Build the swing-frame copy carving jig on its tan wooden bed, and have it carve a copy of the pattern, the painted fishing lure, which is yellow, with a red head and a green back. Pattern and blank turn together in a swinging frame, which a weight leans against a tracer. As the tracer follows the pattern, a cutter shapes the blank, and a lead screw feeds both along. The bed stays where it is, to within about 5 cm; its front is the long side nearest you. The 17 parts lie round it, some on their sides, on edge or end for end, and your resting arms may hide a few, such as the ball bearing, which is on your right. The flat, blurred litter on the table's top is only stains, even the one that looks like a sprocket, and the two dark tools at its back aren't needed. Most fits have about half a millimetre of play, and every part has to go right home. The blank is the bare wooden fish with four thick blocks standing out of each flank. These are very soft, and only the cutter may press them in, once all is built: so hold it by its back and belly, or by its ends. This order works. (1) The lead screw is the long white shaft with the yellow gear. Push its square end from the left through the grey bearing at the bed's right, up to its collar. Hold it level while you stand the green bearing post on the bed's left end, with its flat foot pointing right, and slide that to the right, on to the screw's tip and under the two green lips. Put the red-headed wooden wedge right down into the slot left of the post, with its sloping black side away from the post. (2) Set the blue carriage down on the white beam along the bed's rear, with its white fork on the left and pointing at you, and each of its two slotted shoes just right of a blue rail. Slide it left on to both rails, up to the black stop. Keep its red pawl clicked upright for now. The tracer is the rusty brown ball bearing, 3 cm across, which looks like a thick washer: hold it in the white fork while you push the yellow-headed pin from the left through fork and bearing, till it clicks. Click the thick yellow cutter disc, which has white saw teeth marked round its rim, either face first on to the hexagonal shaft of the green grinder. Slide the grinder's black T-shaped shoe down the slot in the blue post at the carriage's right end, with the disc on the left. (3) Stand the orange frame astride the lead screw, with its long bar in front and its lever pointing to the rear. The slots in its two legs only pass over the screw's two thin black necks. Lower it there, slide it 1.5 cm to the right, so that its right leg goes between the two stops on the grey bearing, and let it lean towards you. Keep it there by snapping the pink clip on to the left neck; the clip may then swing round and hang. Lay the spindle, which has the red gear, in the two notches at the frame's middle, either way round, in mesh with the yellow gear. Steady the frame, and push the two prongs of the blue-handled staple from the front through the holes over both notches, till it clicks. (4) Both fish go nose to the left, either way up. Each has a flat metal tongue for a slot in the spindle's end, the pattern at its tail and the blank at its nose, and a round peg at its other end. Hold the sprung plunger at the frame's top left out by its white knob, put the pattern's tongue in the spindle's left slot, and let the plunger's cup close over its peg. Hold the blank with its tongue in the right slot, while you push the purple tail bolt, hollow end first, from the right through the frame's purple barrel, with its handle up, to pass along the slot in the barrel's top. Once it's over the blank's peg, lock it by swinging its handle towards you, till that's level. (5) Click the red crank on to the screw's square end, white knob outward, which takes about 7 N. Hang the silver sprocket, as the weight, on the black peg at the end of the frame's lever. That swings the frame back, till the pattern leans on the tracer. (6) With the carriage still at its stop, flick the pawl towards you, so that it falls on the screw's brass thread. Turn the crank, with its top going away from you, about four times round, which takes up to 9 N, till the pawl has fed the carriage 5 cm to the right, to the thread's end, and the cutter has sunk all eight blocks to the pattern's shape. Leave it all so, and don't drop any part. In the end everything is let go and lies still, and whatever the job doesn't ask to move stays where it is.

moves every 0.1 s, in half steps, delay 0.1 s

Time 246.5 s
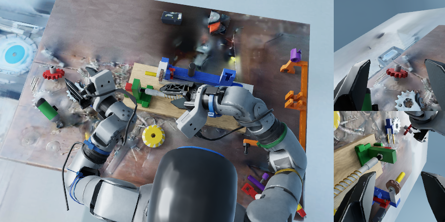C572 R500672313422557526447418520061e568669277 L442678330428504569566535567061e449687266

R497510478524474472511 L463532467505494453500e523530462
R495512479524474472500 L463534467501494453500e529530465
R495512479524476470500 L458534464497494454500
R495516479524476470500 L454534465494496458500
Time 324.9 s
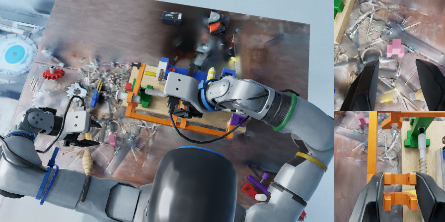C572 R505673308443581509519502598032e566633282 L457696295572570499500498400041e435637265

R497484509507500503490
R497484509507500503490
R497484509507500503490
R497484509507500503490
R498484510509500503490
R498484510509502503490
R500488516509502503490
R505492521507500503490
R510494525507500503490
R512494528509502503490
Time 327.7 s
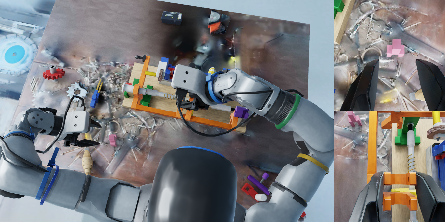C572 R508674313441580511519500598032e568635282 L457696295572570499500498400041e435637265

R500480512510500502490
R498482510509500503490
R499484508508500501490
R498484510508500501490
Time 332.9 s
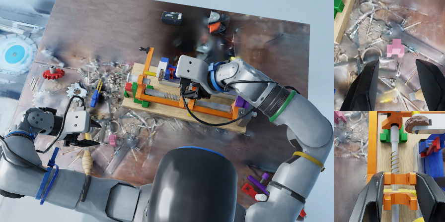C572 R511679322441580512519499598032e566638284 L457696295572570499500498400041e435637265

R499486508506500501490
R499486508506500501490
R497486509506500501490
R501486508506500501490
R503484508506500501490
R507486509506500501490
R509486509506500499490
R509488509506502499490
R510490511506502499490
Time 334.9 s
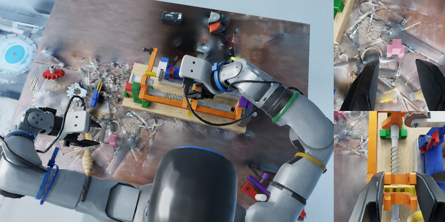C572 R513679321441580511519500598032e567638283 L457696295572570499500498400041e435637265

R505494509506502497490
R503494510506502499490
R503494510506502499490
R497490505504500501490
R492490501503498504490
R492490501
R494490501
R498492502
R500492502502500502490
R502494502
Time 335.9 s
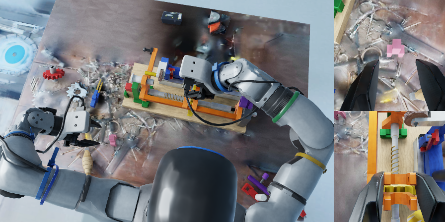C572 R513679321441580511519500598032e567637283 L457696295572570499500498400041e435637265

R504494501
R504494501
R504494501
R502494502
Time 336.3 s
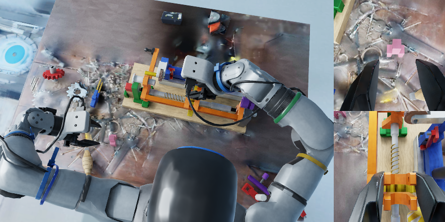C572 R514679321441580511519500598032e568637282 L457696295572570499500498400041e435637265

R498492502
R494490501
R494492501
R494490503
R494490503
R494490503
R494490503
R494492503
R494492501
R494492501
R495492495516498500490
R497490490528500496490
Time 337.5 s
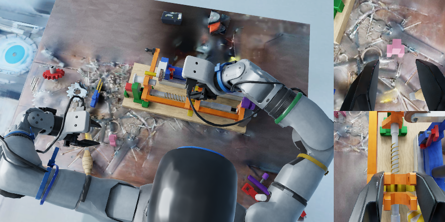C572 R514679321442580512519499598032e568637282 L457696295572570499500498400041e435637265

R495490491524500496490
R495492491522500497490
R495492491522500499490
R494492487526498498490
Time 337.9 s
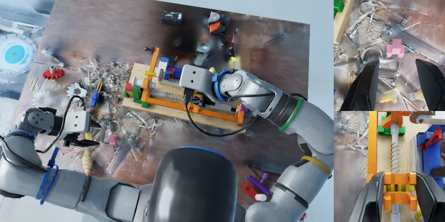C572 R514679319445580522519487597032e571637281 L457696295572570499500498400041e435637265

R494492489524498498490
R494492489522500499490
R495492495514500500490
R496490499508500501490
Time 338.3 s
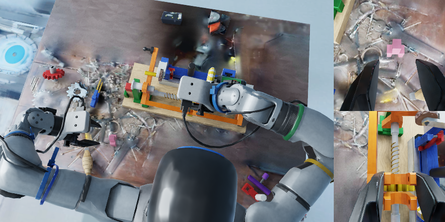C572 R513680316446579531518475595032e573638279 L457696295572570499500498400041e435637265

R496490501
R496490501
R496490501
R496490501
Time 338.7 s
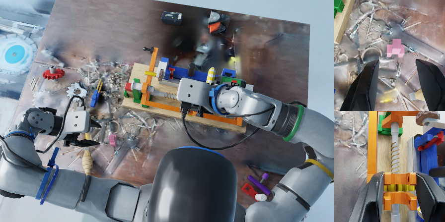C572 R513680316447578532518474595032e573638279 L457696295572570499500498400041e435637265

R496490503
R496490503
R494492499503498504514
R491492497501496504512
R489492496501496504509
R489498492499496504500
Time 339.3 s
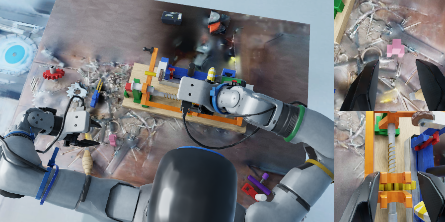C572 R514679317447578534519472594042e573637279 L457696295572570499500498400041e435637265

R491500493
R491500493
R491502491496496503500
R491502491496496503500
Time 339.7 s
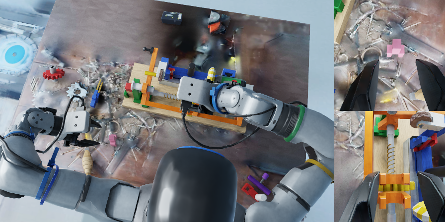C572 R513678317447577534519472594043e573637278 L457696295572570499500498400041e435637265

R493502491496496503500
R491502491498496502500
R504488485 L518518499502502502500
R517474477496498501500 L536534497502504502500
R523464468497498505500 L542540496
R521462464498496510500 L538538494
R515472463498496516500 L522522499502502502460
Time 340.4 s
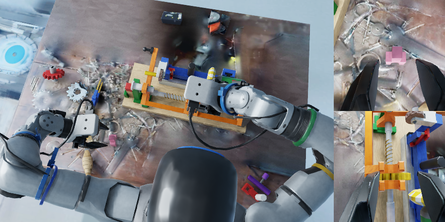C572 R518673315447577536521471593043e577635275 L461701294571570499499499400041e435638265

R508480462499494518500 L512510500502502500460
R511496456500494528500 L506502501502502500473
R518504449504492538500 L504500501500502500489
R524524444500488524500 L504500501500502500489
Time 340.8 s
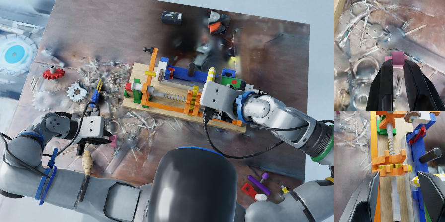C572 R524671310439570537527474593043e583635266 L463703294571571499499500400011e434640265

R520530444497482505500 L504500501500500500489
R518536449493482493500 L504500501
R518536459491488491500 L504500499
R519528465493494491500
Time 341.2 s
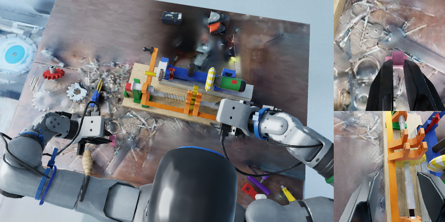C572 R529675303435568534523475594043e589637255 L463703294570571499499500400011e434640265

R519520467494496489500
R521518468494498489500
R516518469495496491500
R512518474493498493500
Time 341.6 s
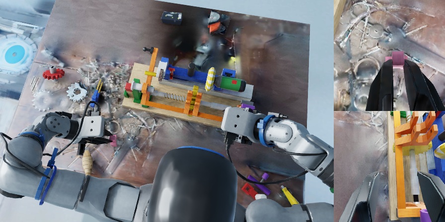C572 R534677300440573534521473594043e589635251 L463703294570571499499500400011e434640265

R511516476493498495500
R507516479493498497500
R507516479493498497500
R503514479493496497500
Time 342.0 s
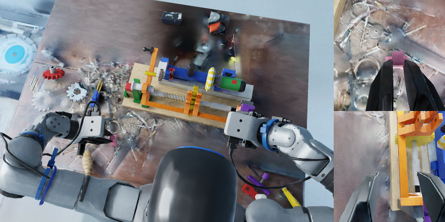C572 R536678298444575535520472594043e589634248 L463703294570571499499500400011e434640265

R505514479493496497500
R503514481493496497500
R500512484494498499500
R496512484492498501500
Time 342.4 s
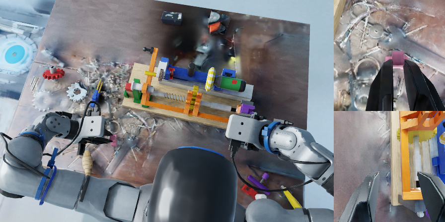C572 R538678297446577535519471594043e589633246 L463703294570571499499500400011e434640265

R496510486492498503500
R496510488492498503500
R496510488494498503500
R496510488492498503500
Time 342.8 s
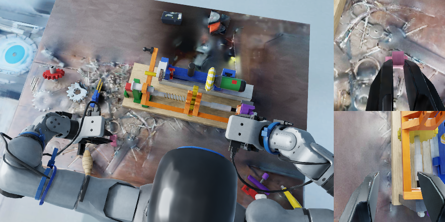C572 R538678296446577534519471594043e589633246 L463703294570571499499500400011e434639265

R494510489492498503500
R494510489492498503500
R494510489492498503500
R496510488494498503500
R496510488494498503500 L505474505503504495490
R494510489492498503500 L510450511505508491490
R494510489492498501500 L519452519511518480490
R494510489492498501500 L526472524514524472490
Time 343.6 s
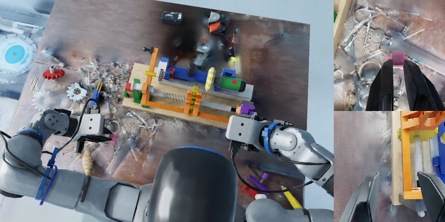C572 R538678296446577535519471594043e589633246 L464699295572569497495501400011e435639265

R494510489492498503500 L525488529524524470490
R494510487494496503500 L518490528530524473490
R492510487494496503500 L514490524537520478490
R494510489494496503500 L514490522541516479490
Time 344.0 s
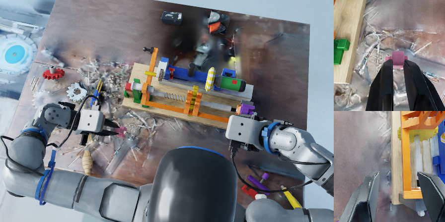C572 R538679296446577535519471594043e589633246 L469697299583556494483515402011e433648266

R494510489492498503500 L511488521546510485490
R494510489492498503500 L513488520549506486490
R494510489492498503500 L513490516549502488490
R494510489492498503500 L512490512549500490490
